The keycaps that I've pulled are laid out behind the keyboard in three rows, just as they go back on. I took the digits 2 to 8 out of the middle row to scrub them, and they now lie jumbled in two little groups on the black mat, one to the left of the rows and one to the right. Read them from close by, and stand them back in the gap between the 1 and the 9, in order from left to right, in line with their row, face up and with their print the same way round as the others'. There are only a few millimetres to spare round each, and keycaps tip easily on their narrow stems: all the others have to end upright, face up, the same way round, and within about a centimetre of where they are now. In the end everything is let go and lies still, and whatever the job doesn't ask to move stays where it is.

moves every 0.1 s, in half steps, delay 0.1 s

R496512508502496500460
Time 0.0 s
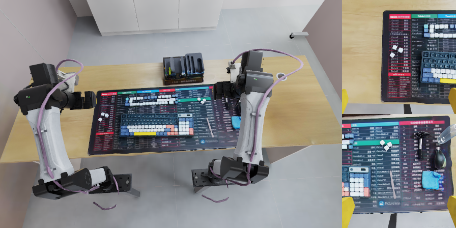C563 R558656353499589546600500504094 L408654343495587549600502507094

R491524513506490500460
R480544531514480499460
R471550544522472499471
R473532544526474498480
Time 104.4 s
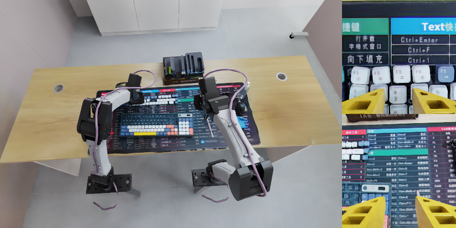C563 R534683360497581559600500505030 L448728389498591541600500506023

L501454510512500497500
L501436512516500495500
L482408505522508495506
L462386496528514496506
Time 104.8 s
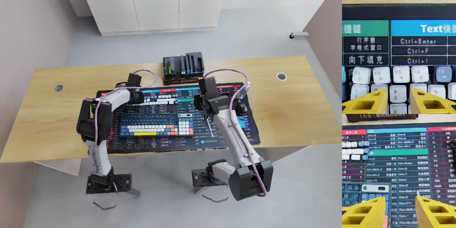C563 R534683360497581559600500505030 L449726389498590543600499506021

L439410476522522499500
L422446465514526503500
L422484459506532506500
L450502465502530506500
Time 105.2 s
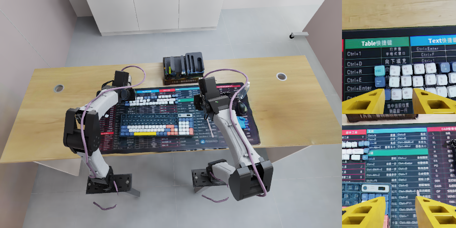C563 R534683360497581559600500505030 L438713387501586551600499501025

L456500465502534506500
L452488465504536506500
L438484460506538506500
L448484467506530506500
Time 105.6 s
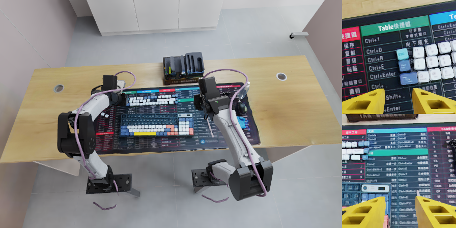C563 R534683360497581559600500505030 L428716381504587548599502489025

L452492463503532508496
L455502457499534508500
L445508448497536508500
L453504455498530506500
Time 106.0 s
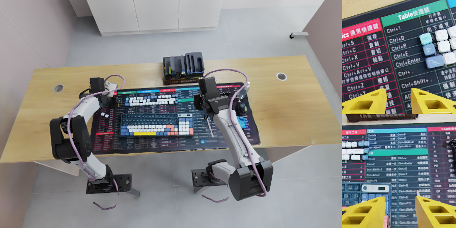C563 R534683360497581559600500505030 L417715377505588548598506479022

L466510460496530504500
L484516465494528502500
L488522465492526499500
L488526467492522499500
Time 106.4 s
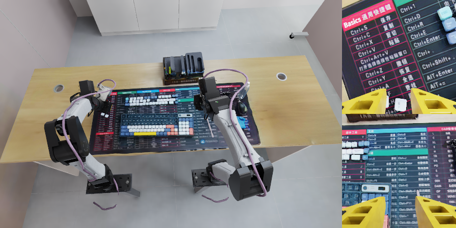C563 R534683360497581559600500505030 L409717373506589545595508470022

L490528467492518497500
L498530472492516496500
L506534474490512493500
L509536477490510493500
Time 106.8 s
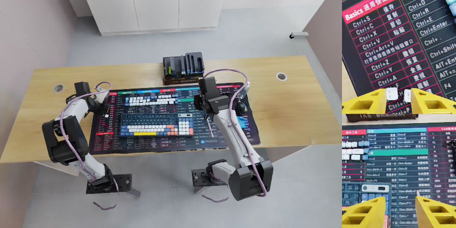C563 R534683360497581559600500505030 L406718370507590543593509465022

L511536477490510493500
L511534477490508493500
L511532477491506491500
L511528479493506492500
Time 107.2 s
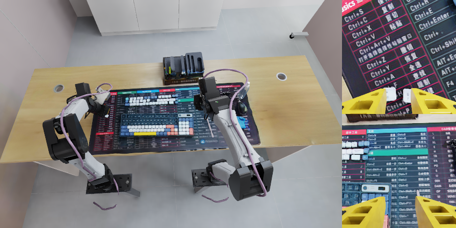C563 R534683360497581559600500505030 L406721370508591540593508463022

L511522481494506494500
L511518481494506494500
L511516483496506494500
L511516483496506494500
L511516483496504494500
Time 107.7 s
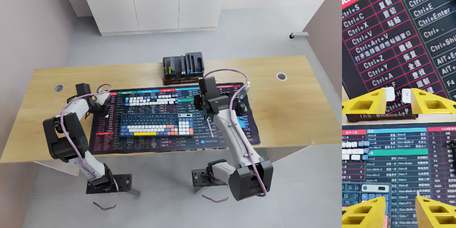C563 R534683360497581559600500505030 L406722369509592538592507462022

L509512487496504494500
L504506492
hold
hold
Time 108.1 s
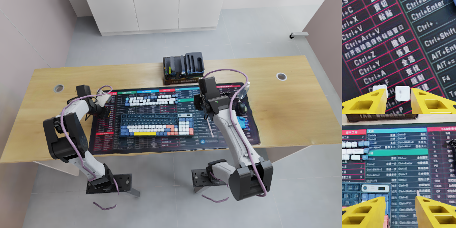C563 R534683360497581559600500505030 L407724367512592537592504461022

hold
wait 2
L500510496496500500500
L500518494
L500522494494500500500
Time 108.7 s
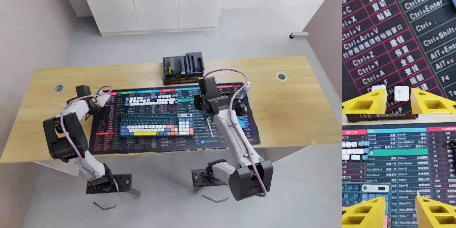C563 R534683360497581559600500505030 L407725367513592536592503460022

L498516496
L498510500496500500500
L496510502
L496512500496498500500
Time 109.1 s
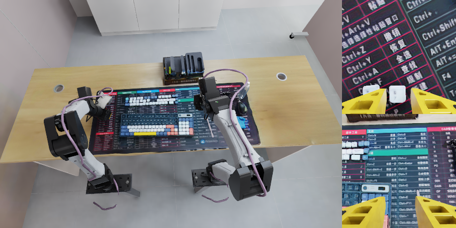C563 R534683360497581559600500505030 L407728365514594533592500460022

L496512500
L496506502
L496502504
L496500504
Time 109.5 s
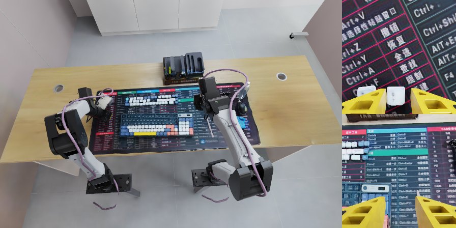C563 R534683360497581559600500505030 L407730365514594531592499460022

L496498504
L498498504
L498498504
L498498504
L498500504
L498498504
L498500504
L498500502
hold
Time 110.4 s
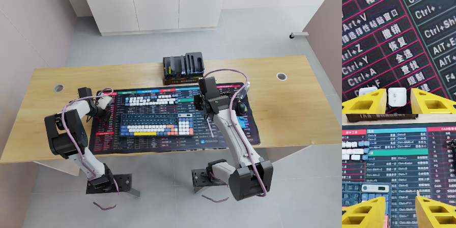C563 R534683360497581559600500505030 L407730365514594531592500460022

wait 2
L498500500498500500489
L498498502500500500489
L498496502500500500494
L498494502
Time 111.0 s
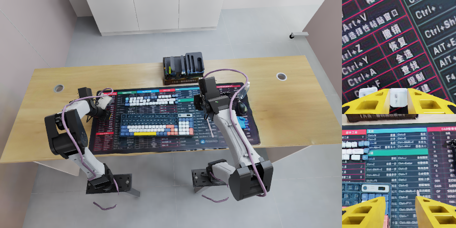C563 R534683360497581559600500505030 L407730365514594531592500460015

L498482506504500502500
L496472508508500503500
L495456512512500505506
L493440516518500505500
L506410526526498508500
L520386537534494508500
L545400545530490504500
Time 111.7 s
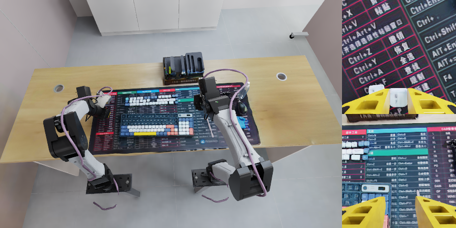C563 R534683360497581559600500505030 L407724367512592537592504461015

L569424548522486497500
L577446551516484495500
L577454553512480493500
L573454557514478493500
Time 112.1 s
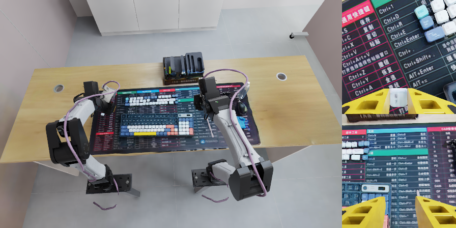C563 R534683360497581559600500505030 L417716371511589544594506465015

L574458559513476491500
L577468555511476491500
L577472553509474491500
L577472551509474491500
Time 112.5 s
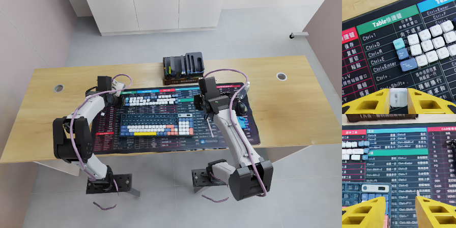C563 R534683360497581559600500505030 L430713378510588547596503473015

L579470551507474490500
L579470549507474490500
L579474543505476490500
L580480537501476490500
